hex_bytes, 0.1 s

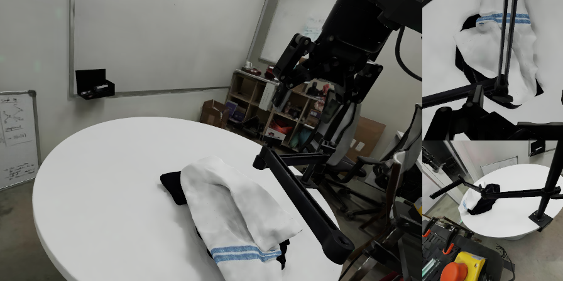R 165 75 336, -5 99 15, -98 -2 -20, 88. Camera 408, 11 41 91, 96 -27 0

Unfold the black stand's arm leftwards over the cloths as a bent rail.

7FD7FE808800800800012
